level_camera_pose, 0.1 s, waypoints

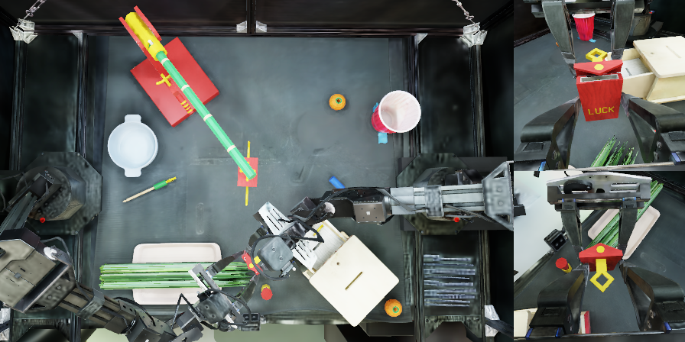R 19 829 -128, -60 60 -53, -66 1 75, 38. L -1 859 -150, 74 30 60, 63 0 -78, 49. Camera 1005, 2 100 6, 100 -2 0
R505707218440560447434501575038 L500715212574530560563500422049

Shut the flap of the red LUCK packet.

R504706217439557446433500575039 L500715214574529560563501422006
